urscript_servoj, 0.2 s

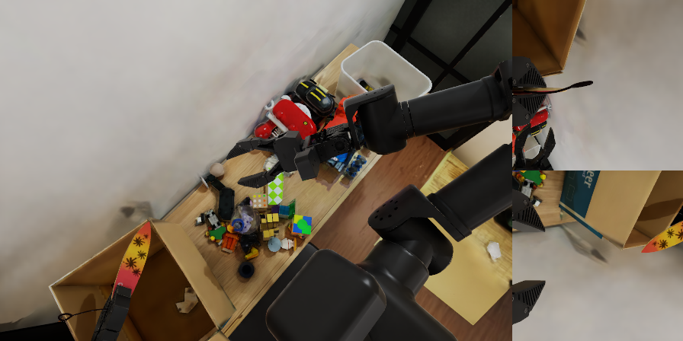R joints -23 -127 28 -150 -63 -9 5, 382 -129 304, 57 68 -46, 78 -27 57, 62. L joints 68 65 99 -135 160 48 16, 337 212 393, 57 -74 -34, -35 -60 72, 7. Camera 168 32 966, 25 -27 -93, -74 -67 0
servoj([-0.3993, -2.2103, 0.4840, -2.6159, -1.0951, -0.1601, 0.0823]) # right
rq_move(109) # right
servoj([1.1900, 1.1318, 1.7348, -2.3536, 2.7886, 0.8458, 0.2797]) # left
rq_move(239) # left

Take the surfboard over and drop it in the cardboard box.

rq_move(108) # right
servoj([1.1690, 0.9836, 1.7399, -2.4130, 2.7734, 0.8629, 0.2995]) # left
rq_move(255) # left
